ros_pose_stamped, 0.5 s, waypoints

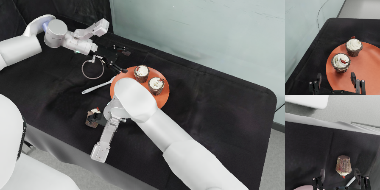R 322 68 109, -6 42 -91, -26 87 42, 70. L 551 100 195, 38 -78 -49, -92 -37 -13, 71. Camera 73 -227 871, 47 25 -84, 47 -88 0
right_pose: {position: {x: 0.3224, y: 0.0681, z: 0.1094}, orientation: {x: -0.133, y: 0.967, z: 0.216, w: 0.001}}
right_gripper: {position: 0.0702}
left_pose: {position: {x: 0.5515, y: 0.1002, z: 0.1950}, orientation: {x: 0.698, y: -0.510, z: 0.444, w: 0.235}}
left_gripper: {position: 0.0708}

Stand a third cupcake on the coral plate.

right_pose: {position: {x: 0.3697, y: 0.1224, z: 0.1072}, orientation: {x: -0.084, y: 0.986, z: 0.144, w: -0.015}}
right_gripper: {position: 0.0714}
left_pose: {position: {x: 0.5993, y: 0.1778, z: 0.1731}, orientation: {x: 0.596, y: -0.712, z: 0.359, w: 0.096}}
left_gripper: {position: 0.0714}
